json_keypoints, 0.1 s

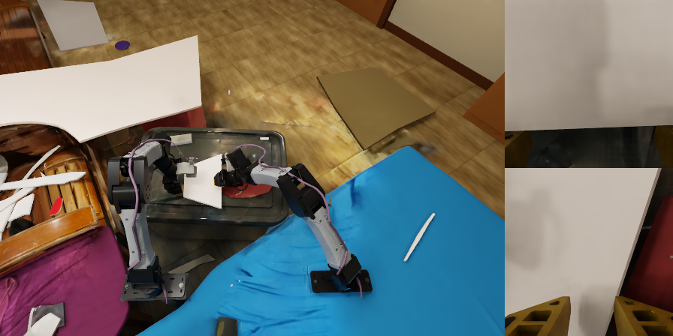R 410 113 500, 20 65 -73, 29 -76 -59, 30. L 408 276 513, 0 -27 -96, -100 -8 2, 85. Camera -163 15 1471, 55 -4 -83, -3 -100 2
{"right": {"points": [385.7, 35.3, 587.9, 402.4, 132.1, 514.5, 416.9, 94.2, 485.0]}, "left": {"points": [408.4, 307.8, 629.0, 355.9, 271.4, 514.7, 460.4, 280.2, 512.0]}}

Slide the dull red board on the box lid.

{"right": {"points": [387.6, 0.0, 636.4, 403.1, 106.8, 578.3, 423.1, 74.6, 545.9]}, "left": {"points": [413.5, 239.9, 646.6, 369.2, 191.8, 533.2, 473.3, 200.5, 537.0]}}
